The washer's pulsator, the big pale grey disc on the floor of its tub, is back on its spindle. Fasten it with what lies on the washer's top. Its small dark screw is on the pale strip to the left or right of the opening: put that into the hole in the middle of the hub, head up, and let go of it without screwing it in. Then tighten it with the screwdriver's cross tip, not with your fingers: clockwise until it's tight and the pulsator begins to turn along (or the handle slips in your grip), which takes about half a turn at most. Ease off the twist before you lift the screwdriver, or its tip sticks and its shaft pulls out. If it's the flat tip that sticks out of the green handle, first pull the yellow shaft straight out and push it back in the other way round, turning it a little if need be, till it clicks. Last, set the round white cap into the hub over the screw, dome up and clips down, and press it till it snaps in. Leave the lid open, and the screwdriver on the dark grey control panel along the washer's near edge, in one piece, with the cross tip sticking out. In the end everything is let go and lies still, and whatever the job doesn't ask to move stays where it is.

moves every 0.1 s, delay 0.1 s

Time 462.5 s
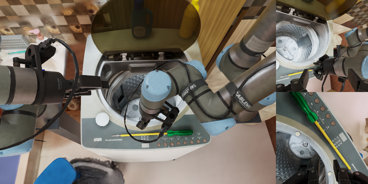C566 R505683303493599490436488424032 L471619306563571530576435495078

R500455526486538503500
R502453527486539503500
R504453528485540503500
R507452529484540503500
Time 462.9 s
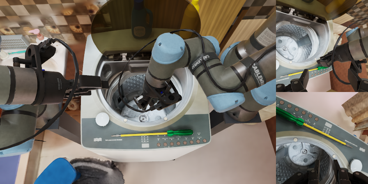C566 R505666312481596478409475467032 L471619306563571530576435495078

R509452530483539502500
R513453529482538502500
R514454528482536501500
R517455526482535502500
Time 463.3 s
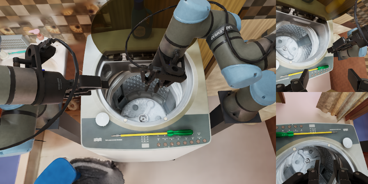C566 R509648323465589470407470520032 L471619306563571530576435495078

R518457525482533501500
R520459523482532501500
R521463521482529501500
R521465519483526501500
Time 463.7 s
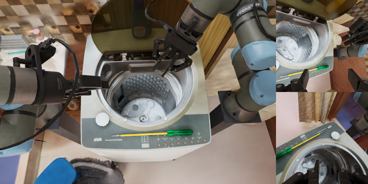C566 R516633331451581467424479561032 L471619306563571530576435495078

R520469517484524501500
R519473514485521500500
R517476511487518501500
R516481509489515501500
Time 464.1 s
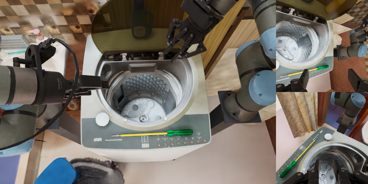C566 R522623336442575467442491581032 L471619306563571530576435495078

R513484507491512501500
R510489505493509500500
R506494503496505500500
R502498502
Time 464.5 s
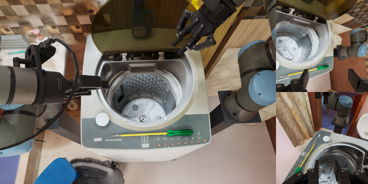C566 R527617339437571468455500589032 L471619306563571530576435495078

hold
hold
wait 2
L500503500499500500500
L503512500497497502500
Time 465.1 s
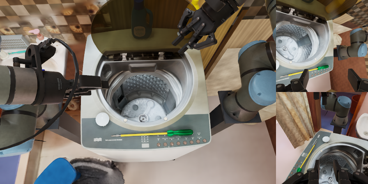C566 R527617339437570468455500589032 L471619306563571530576435495078

L506525501494493505500
L509539501491489508500
L508551502488485510500
L506560502487482512500
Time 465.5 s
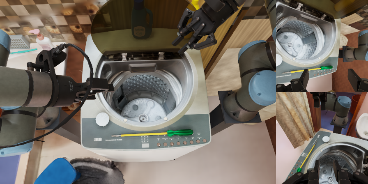C566 R527617339437570468455500589032 L474631307554579529580441510078

L503567502487478513500
L499572501487476515500
L493575501488474516500
L488574500490473516500
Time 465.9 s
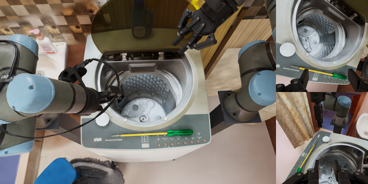C566 R527617339437570468455500589032 L474657307530591527581461543078

L482572499492472516500
L478568499494472516500
L474562499496474516500
L474554499498476514500
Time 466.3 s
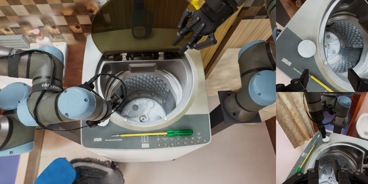C566 R527617339437570468455500589032 L466682307501597524566481572078

L474546498500479512500
L477537498500482510500
L481527499501487508500
L488516499500492505500
